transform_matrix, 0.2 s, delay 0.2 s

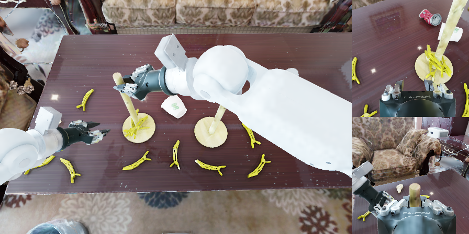R 610 152 297, 31 81 -50, 93 -36 0, 22. L 570 257 96, 53 -32 -79, -51 -86 0, 50. Camera 302 0 707, 45 -1 -89, -1 -100 1
right matrix: 0.177 0.935 0.308 0.610 0.470 -0.355 0.808 0.152 0.865 0.002 -0.502 0.297; gripper: 0.022
left matrix: 0.677 -0.514 0.526 0.570 -0.405 -0.858 -0.317 0.257 0.614 0.002 -0.789 0.096; gripper: 0.050

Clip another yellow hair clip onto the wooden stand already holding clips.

right matrix: 0.180 0.935 0.305 0.609 0.473 -0.354 0.807 0.152 0.862 -0.001 -0.506 0.295; gripper: 0.008
left matrix: 0.727 -0.447 0.521 0.639 -0.364 -0.895 -0.259 0.368 0.582 -0.001 -0.814 0.064
